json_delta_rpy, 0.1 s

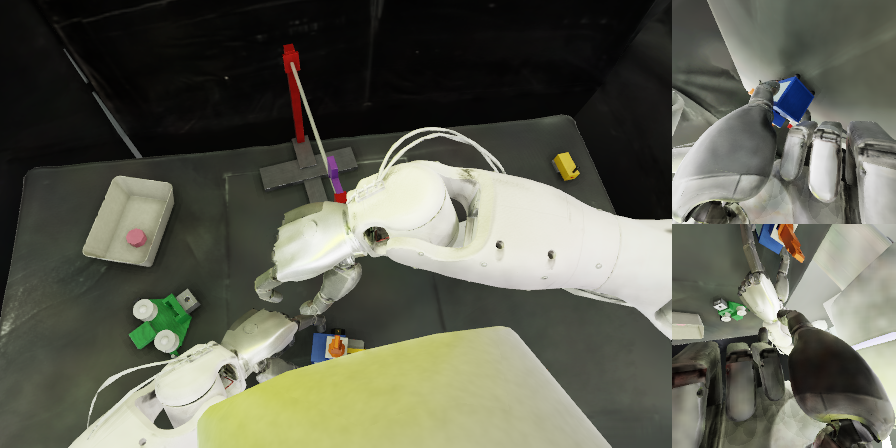R 331 64 222, -23 27 -94, -51 -85 -12, 27, tips -50 -77 198, -45 -111 197, -27 -77 97, -7 -79 92, 11 -86 82. L 293 50 34, -14 -54 -83, 97 -26 0, 58, tips -55 60 198, -54 129 198, -27 78 98, -5 80 93, 13 86 84. Camera 171 32 800, 41 -7 -91, -17 -99 0

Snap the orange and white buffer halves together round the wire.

{"right": {"grip": 0.31}, "left": {"position": {"x": 0.2, "y": 2.4, "z": 5.2}, "grip": 0.62}}
